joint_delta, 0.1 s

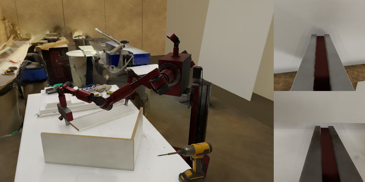R joints 141 -121 -106 -67 1 114 -30, 441 65 14, 9 18 -98, 90 -44 0, 0. L joints -145 -66 118 -50 -47 93 -67, 687 560 14, 7 -19 -98, 88 -45 15, 0. Torso joints 564. Base. Head 28 45. Camera -439 1829 865, 38 -86 -34, -92 -40 0

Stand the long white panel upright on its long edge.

R500501500499501500500500 L501500500498500500500500 B500500500 E500500
